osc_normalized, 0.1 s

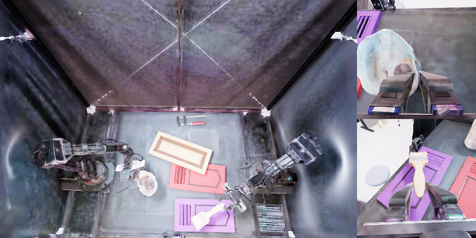R -169 -220 96, -50 71 -49, 83 55 -4, 27. L -37 221 100, -60 -22 -77, -16 98 -15, 5. Camera -217 4 1241, 43 0 -90, 1 -100 1

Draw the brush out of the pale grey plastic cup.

[-0.002, 0.001, -0.047, 0.005, 0.001, 0.000, 0.52, 0.000, 0.000, 0.000, 0.000, 0.000, 0.000, 0.91]
